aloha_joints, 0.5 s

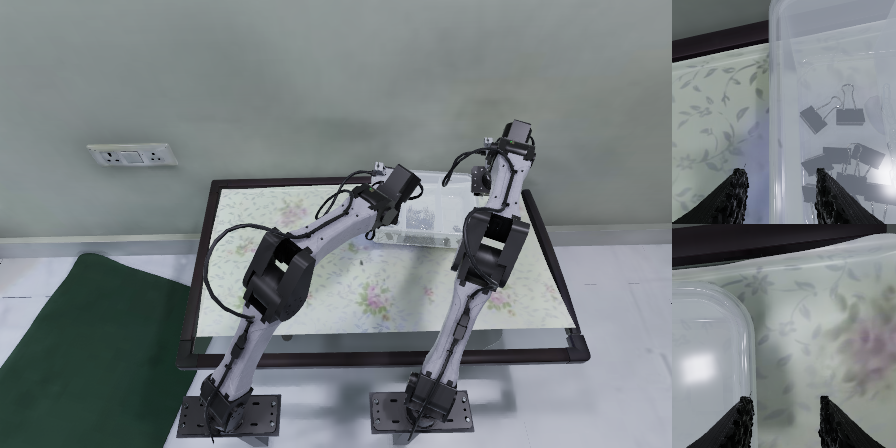R joints -25 135 126 -58 -4 -16, 506 -420 103, 38 -10 -92, -15 -99 4, 35. L joints -43 130 112 -40 -28 -24, 463 -129 112, 67 2 -74, -15 -98 -16, 35. Camera -153 -37 938, 56 0 -83, -2 -100 -2
[-0.759, 2.277, 1.960, -0.691, -0.495, -0.413, 0.37, -0.434, 2.352, 2.201, -1.018, -0.073, -0.284, 0.37]

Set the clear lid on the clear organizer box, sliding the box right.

[-0.764, 2.224, 2.046, -0.850, -0.527, -0.431, 0.38, -0.424, 2.320, 2.341, -1.168, -0.125, -0.293, 0.38]
